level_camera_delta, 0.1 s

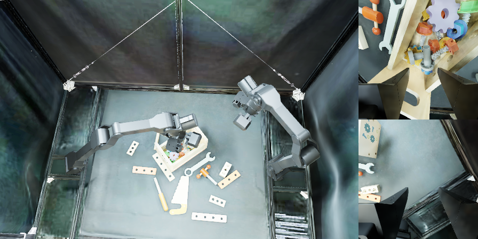R 260 1181 506, -8 99 12, 62 -5 78, 53. L -9 1280 432, 29 96 5, -87 24 44, 48. Camera 1373, -3 92 38, 100 3 0

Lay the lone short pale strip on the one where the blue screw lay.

R500500500500500500501 L495487500500500500501
